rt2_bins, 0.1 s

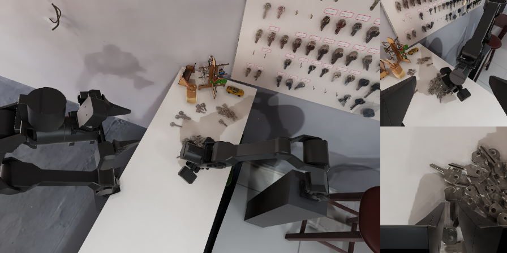R 111 65 22, 28 38 -88, 81 -58 1, 15. L 66 213 403, 33 -80 -51, -92 -38 1, 86. Camera -178 49 883, 46 3 -89, 3 -100 -2

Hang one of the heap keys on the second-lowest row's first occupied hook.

0 128 128 127 128 128 128 210 128 128 128 128 128 128 0
